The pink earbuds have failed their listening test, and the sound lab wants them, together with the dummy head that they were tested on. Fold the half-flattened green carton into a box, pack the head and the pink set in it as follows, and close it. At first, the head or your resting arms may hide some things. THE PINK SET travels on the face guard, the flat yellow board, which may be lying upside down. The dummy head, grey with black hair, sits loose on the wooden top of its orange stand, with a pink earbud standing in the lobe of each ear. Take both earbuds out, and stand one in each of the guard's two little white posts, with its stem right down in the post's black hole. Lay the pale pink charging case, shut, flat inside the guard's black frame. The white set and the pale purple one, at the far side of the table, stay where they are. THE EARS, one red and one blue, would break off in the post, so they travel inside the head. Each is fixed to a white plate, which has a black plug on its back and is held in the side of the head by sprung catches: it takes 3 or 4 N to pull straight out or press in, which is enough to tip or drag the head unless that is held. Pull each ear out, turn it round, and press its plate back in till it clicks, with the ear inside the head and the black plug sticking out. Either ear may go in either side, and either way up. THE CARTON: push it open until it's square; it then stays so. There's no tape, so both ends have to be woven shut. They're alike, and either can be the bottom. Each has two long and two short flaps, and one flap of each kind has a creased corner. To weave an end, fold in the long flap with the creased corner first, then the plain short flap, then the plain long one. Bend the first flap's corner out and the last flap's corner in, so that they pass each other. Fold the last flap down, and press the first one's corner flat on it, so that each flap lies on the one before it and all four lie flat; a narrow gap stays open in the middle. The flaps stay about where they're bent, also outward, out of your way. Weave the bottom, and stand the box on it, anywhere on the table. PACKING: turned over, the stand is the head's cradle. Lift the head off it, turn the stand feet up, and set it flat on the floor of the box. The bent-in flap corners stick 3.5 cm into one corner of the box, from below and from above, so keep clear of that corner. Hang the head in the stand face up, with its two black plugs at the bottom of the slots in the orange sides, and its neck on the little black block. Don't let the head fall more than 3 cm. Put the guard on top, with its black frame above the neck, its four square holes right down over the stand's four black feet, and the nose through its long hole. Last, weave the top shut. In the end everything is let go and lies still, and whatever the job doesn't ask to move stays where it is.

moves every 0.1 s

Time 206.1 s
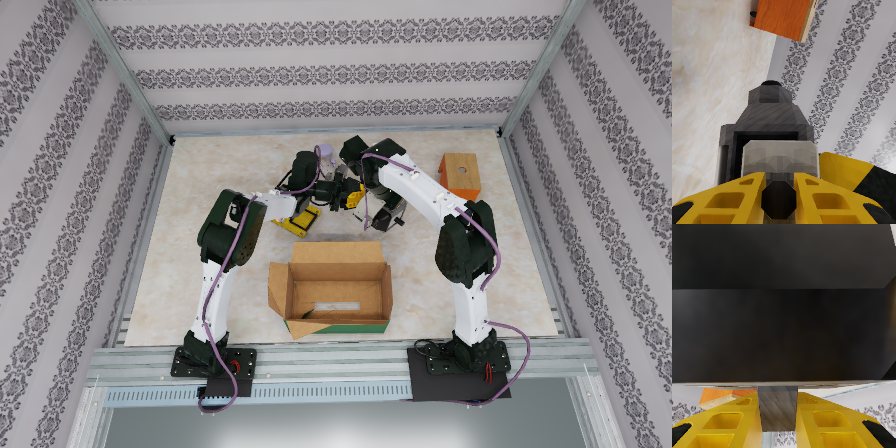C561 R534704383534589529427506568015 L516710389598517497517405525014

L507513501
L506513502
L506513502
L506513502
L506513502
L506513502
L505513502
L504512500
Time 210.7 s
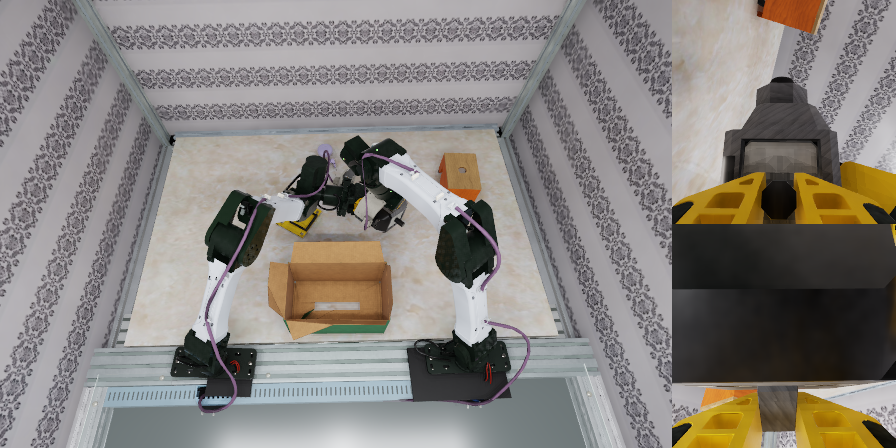C561 R535704382534590528428506569015 L521714387598518494519405525014

R488496513507499505490 L503496489499504499490
R491496511506499504490 L500496494500502500490
R492497509505499503490 L499496497500501500490
R495497507504499502490 L498496500500500500490
R497498505502499501490 L496497502500499500490
R499498503501499500490 L495497505501498500490
R501499501500499499490 L494497507501497501490
L493497508501497501490
L494497508501497501490
L494497508501497501490
L493497508501497501490
L494497508501497501490
L493497508501497501490
L494497508501497501490
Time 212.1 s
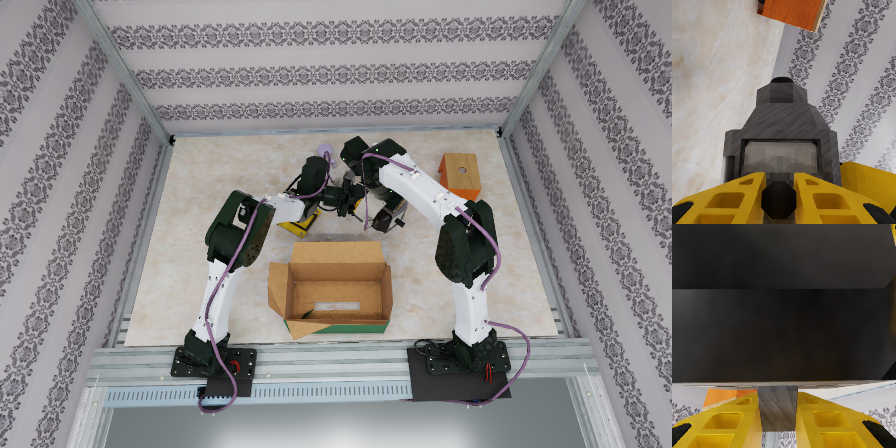C561 R535704382535590527428507569015 L521714386598518494519405525014

L494497507501497501490
L494497507501497501490
L495497507501497500490
L496497507
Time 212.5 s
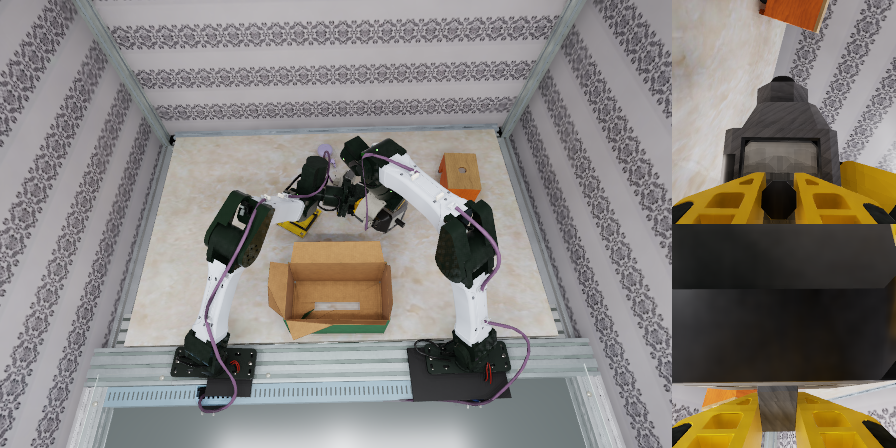C561 R535704382534590527428507569015 L521714386598519494520405525014

L497498505
L498498505
L498498504
L499498503
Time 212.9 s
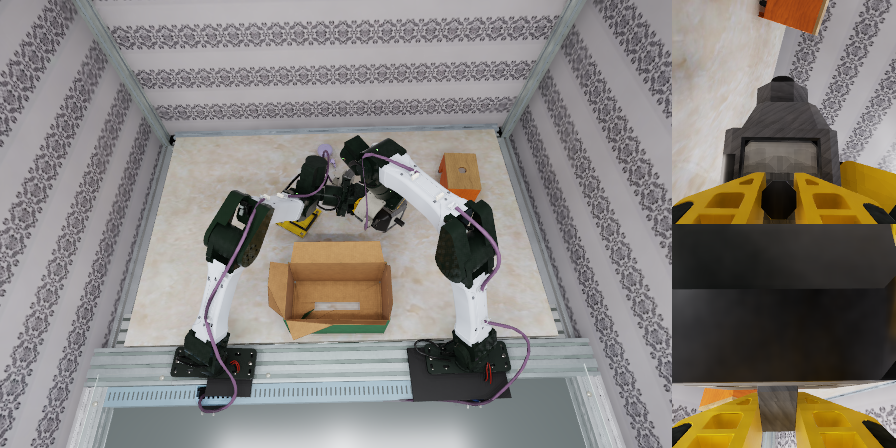C561 R534704383534590528428506569015 L521714387598519495520405525014

L499498503
L499499502
L500499502
R502500499
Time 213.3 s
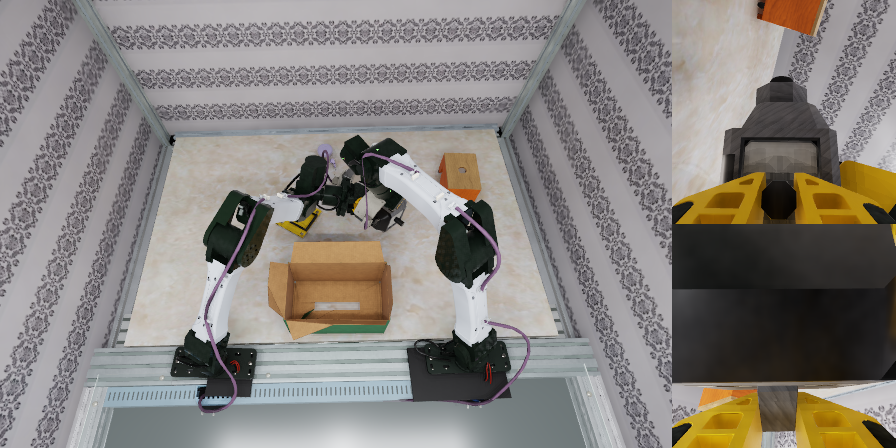C561 R534704383534590528427505569015 L520713387598519495519405525014

R502500499
R502500499 L500500501500500500514
R502500499
R502500499
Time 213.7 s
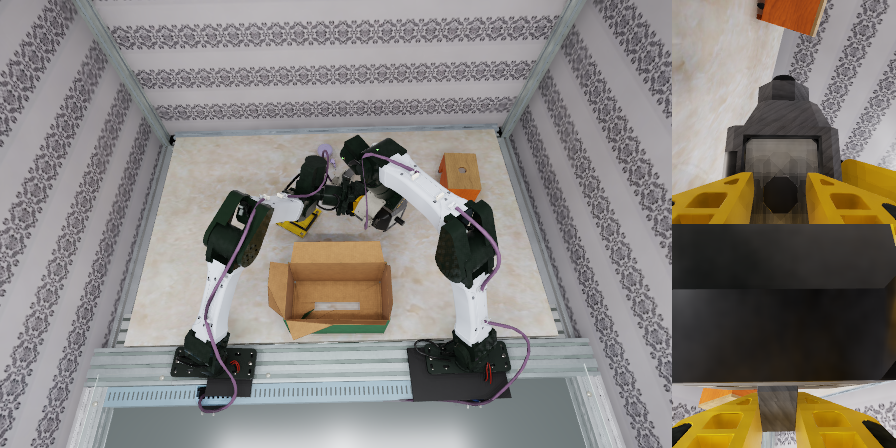C561 R535704383534589529428506569015 L520713387598519496519405525026

R501501498 L500500501500500500489
R500501498 L500500501500500500489
R500501498 L500499501500500500494
R500501498
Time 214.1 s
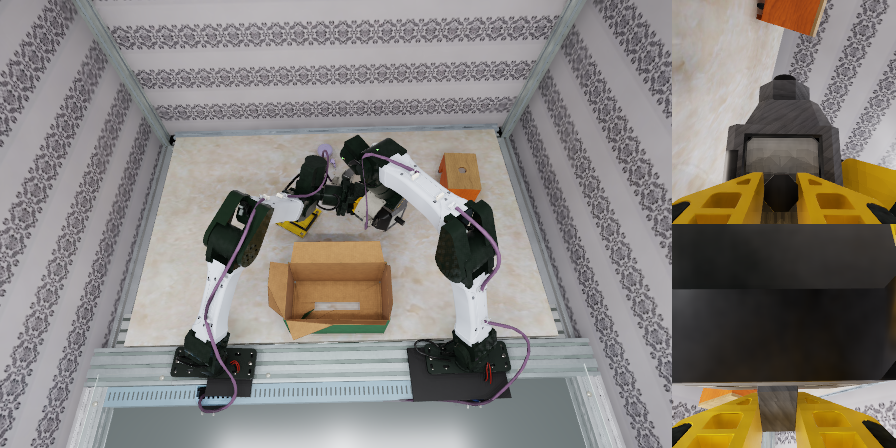C561 R535704383535589529428506569015 L520713387598519496519405525016

R500501498
R500501498
R500501498 L500500501500500500516
R500501498 L500500501500500500516
R500501498 L501500500500500500508
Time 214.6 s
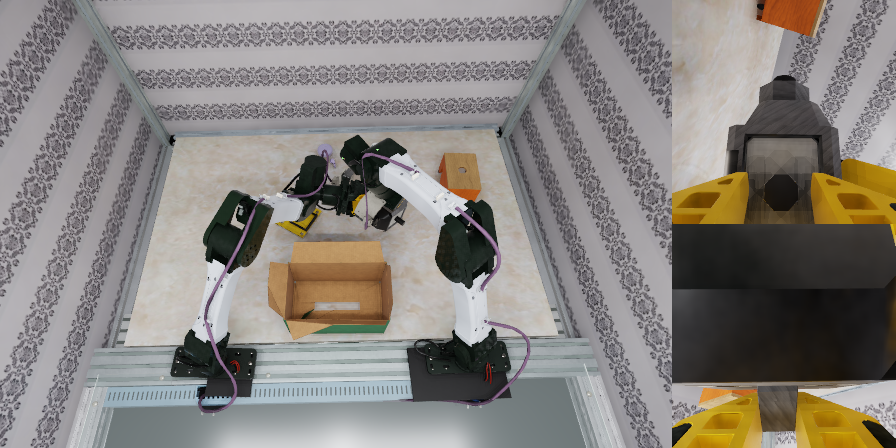C561 R535704383535589529428506569015 L520713387598519496519405525031

R500501498
R500501498
R500501498
R500501498 L490499505
R500501498 L480498509
R500501498 L471497513
L467497512
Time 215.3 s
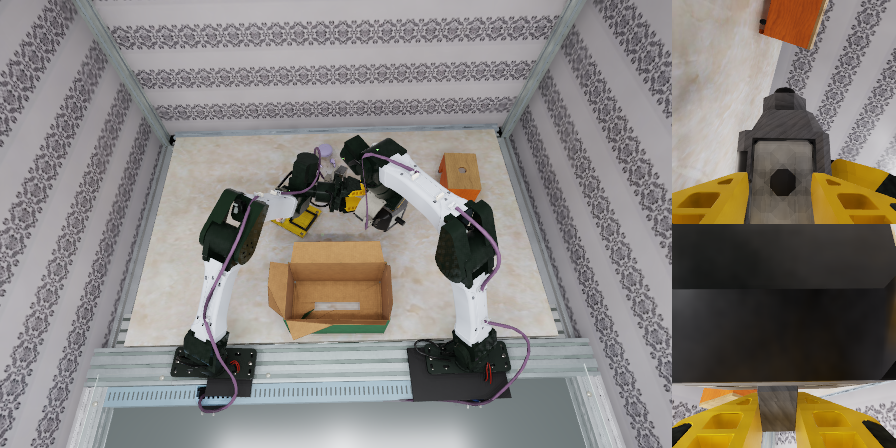C561 R535704383535589529428506569015 L514714391598519499519405526031

R514514492509510491490 L459491506
R529526485518520482490 L452485501501504500500
R531533484521520480490 L445474491504502498500
R525525494523516484490 L442471483506499498500
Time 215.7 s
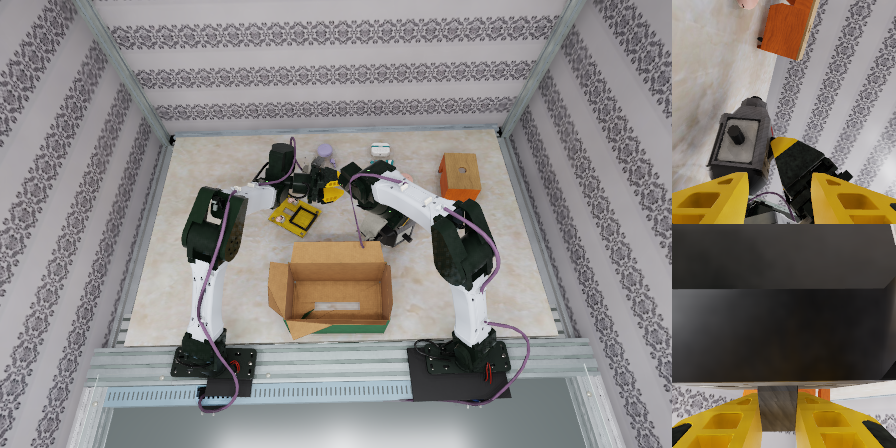C561 R542715375552581526439514578015 L497708395598518503517404524031

R513513508522509492490 L445466469510492496485
R507511513519505496490 L451461462514487493485
R504508511513502497490 L454453460518483489483
R503507508509501497490 L454444468523478486491
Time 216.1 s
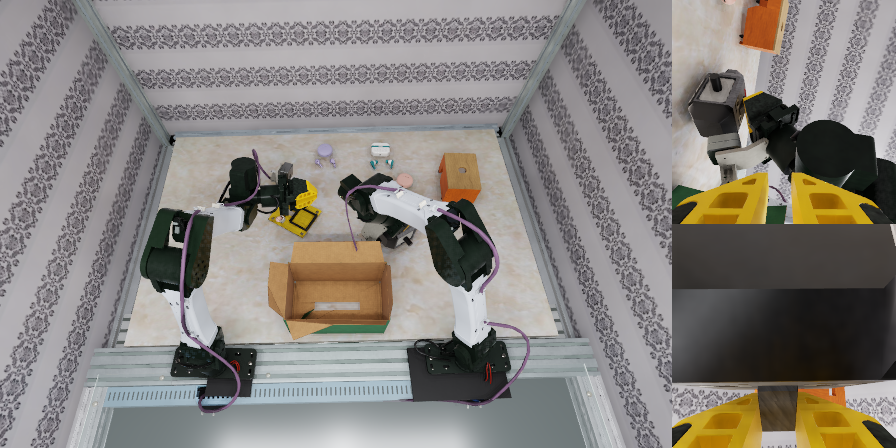C561 R543719376556577532445505583015 L480696382598511517509402515009

R503503506507500496490 L468456485519483489500
R504502504506500496490 L484472497513489493500
R506502503504499495490 L497487505507494496500
R506501502504499495490 L499500503501496498500
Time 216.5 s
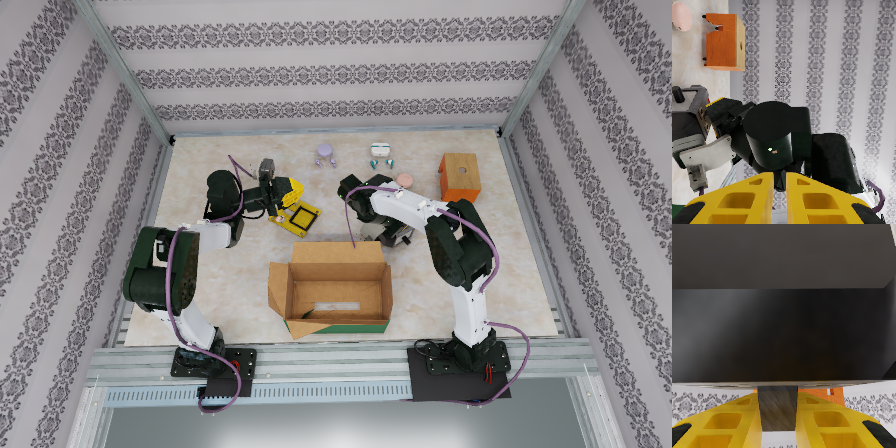C561 R543720377555577534445503584015 L474685379596501528501400501006

R505501502504499495490 L499504502499497499500
R505500502504499494490 L500507502498497500500
R505500502503499495490 L500508501
R503500501502500497490 L500507501
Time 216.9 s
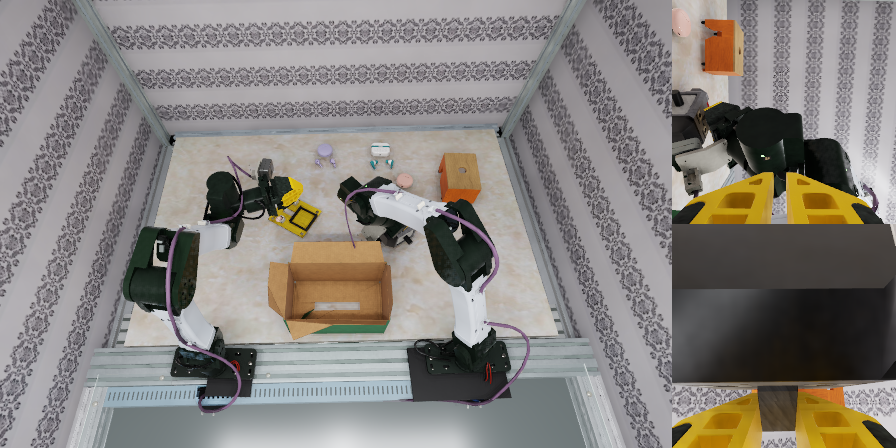C561 R544720377557574536445502583015 L474686380595500530500400501006

R502500501 L500505501
L500503501
L501503500
L501503500
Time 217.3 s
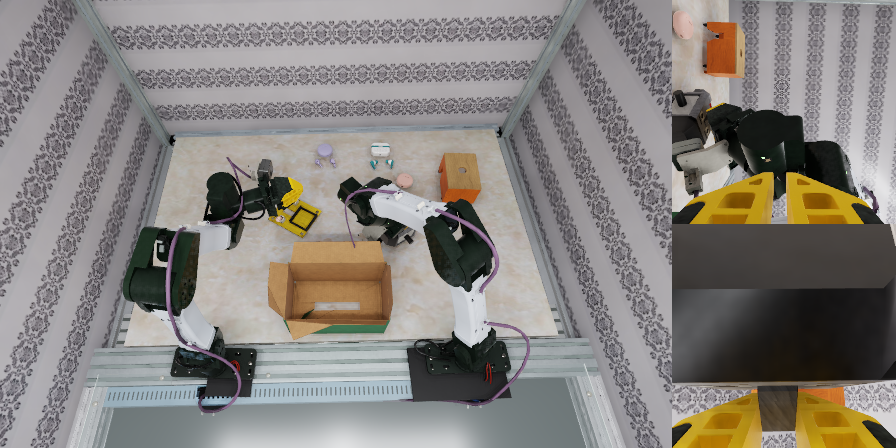C561 R544720377558573537445502583015 L474686380595500531500400501006

L500503500
L500503500
R500501500499500500514 L500503500
L501503500
L500503500
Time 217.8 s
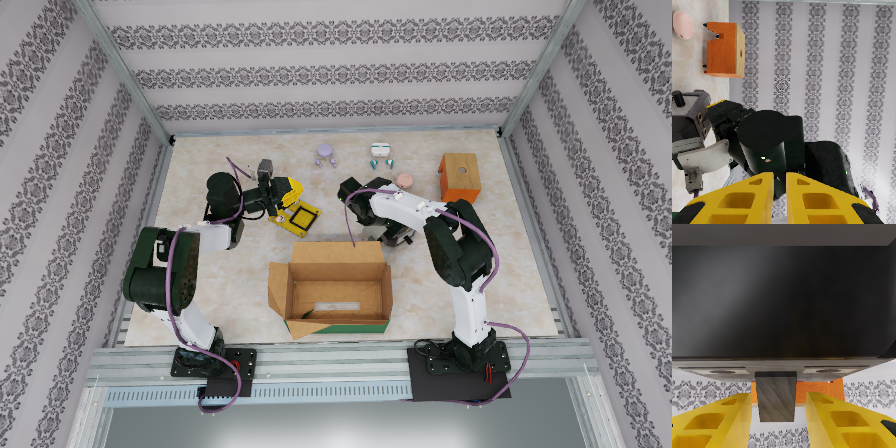C561 R545719378559571538445502583027 L474686380595500531500400501006

R498502498498500501491 L500503500
R498503498498500501491 L500503500
R498503498498500501495 L500502500
R498503498
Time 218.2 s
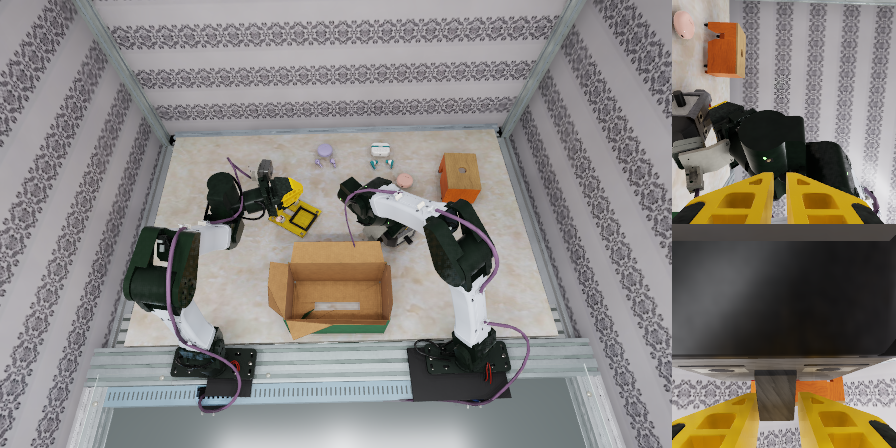C561 R545719378559571538445502583019 L474686380595501531500400502006

R498503498
R498503498
R498503498498500501517
R498503498498500501517
R499502499498500501509
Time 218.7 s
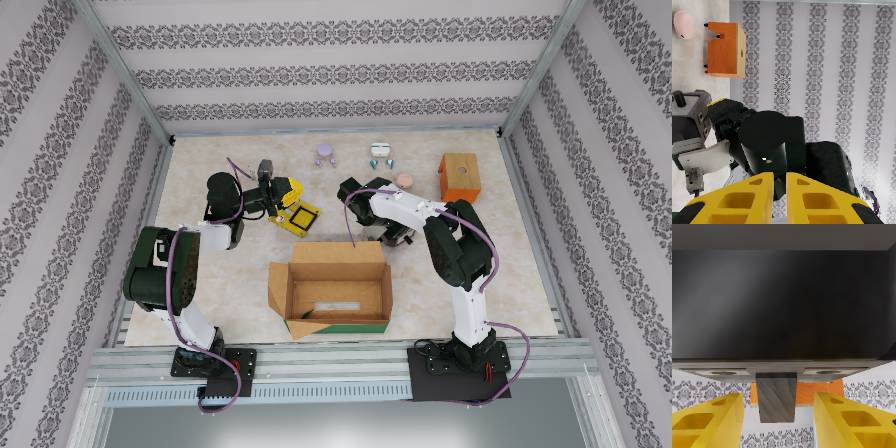C561 R545720378559572537445502583035 L474686380595501531500400501006

R499502499
hold
hold
R497489498
